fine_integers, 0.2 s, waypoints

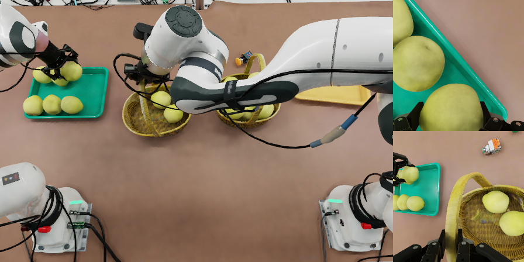R 363 199 278, 19 44 -88, 5 -90 -44, 20. L 543 552 71, 3 -20 -98, 76 -63 15, 79. Camera -53 20 938, 35 1 -94, -1 -100 -1
36291,19872,27755,-26710,-112,-2699,2037,54251,55179,7124,26741,12435,-806,7911

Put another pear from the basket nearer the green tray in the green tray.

36099,19578,27149,-26854,-205,-2614,4,54464,55073,5772,26688,12486,-734,3911
